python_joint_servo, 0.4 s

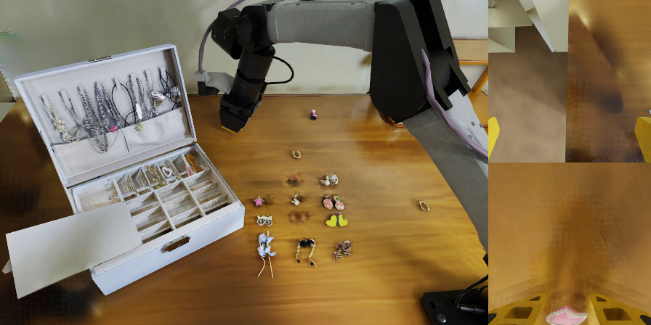R joints 36 147 130 -62 -7 -27, 423 -61 16, 9 23 -97, 90 -43 -2, 24. L joints 13 77 98 -84 7 12, 270 445 304, 46 -1 -89, 0 -100 1, 94. Camera -119 -15 453, 69 -10 -71, -9 -99 4
right.servo_j([0.631, 2.561, 2.275, -1.079, -0.125, -0.473])
right.gripper.move(0.024)
left.servo_j([0.234, 1.337, 1.702, -1.475, 0.121, 0.205])
left.gripper.move(0.094)

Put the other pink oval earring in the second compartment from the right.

right.servo_j([0.628, 2.126, 1.743, -0.679, -0.374, -0.476])
right.gripper.move(0.000)
